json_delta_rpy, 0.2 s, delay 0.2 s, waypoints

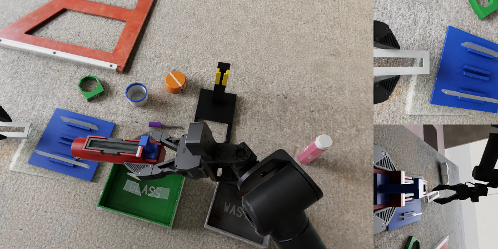R 327 164 137, -8 93 -35, 99 5 -9, 52. L 336 566 33, 7 -36 -93, -98 -22 1, 44. Camera 157 -5 761, 40 10 -91, 25 -97 0

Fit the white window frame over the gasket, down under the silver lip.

{"right": {"position": {"x": 0.0, "y": -0.1, "z": -0.1}, "rotation": {"roll": -0.3, "pitch": -0.2, "yaw": -0.1}, "grip": 0.35}, "left": {"position": {"x": 0.2, "y": -72.7, "z": 75.2}, "rotation": {"roll": -0.1, "pitch": -0.5, "yaw": -1.0}, "grip": 0.28}}
